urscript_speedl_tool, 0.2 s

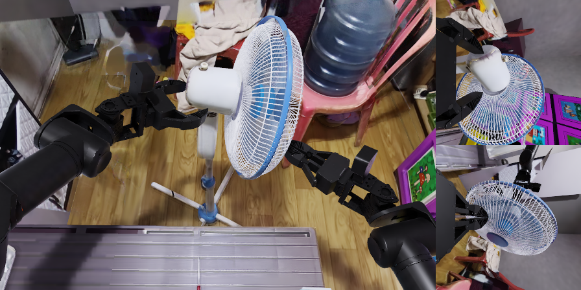R 182 682 452, -75 8 66, 66 1 75, 0. L -31 628 559, 80 28 54, 56 0 -83, 94. Camera 902, 1 83 56, 100 -2 0

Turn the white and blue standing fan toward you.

speedl(in_tool([0.004, -0.034, 0.013, -0.07, -0.01, 0.01]), a=5) # right
rq_move(255) # right
speedl(in_tool([-0.001, -0.012, -0.010, 0.00, 0.00, 0.00]), a=5) # left
rq_move(0) # left
